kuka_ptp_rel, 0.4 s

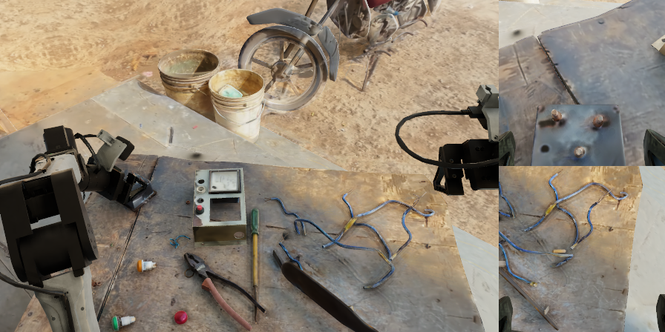R joints -14 76 97 -83 -7 -10, 274 -278 323, 49 0 -87, -3 -100 -2, 98. L joints 19 140 110 -28 40 44, 579 316 66, 60 -48 -64, -61 -79 1, 86. Camera -117 72 737, 73 -5 -68, -6 -100 0

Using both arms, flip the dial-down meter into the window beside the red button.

L: PTP_REL {A1 0.15, A2 1.63, A3 -0.07, A4 1.67, A5 0.08, A6 0.17}
L: GRIP(86.3)
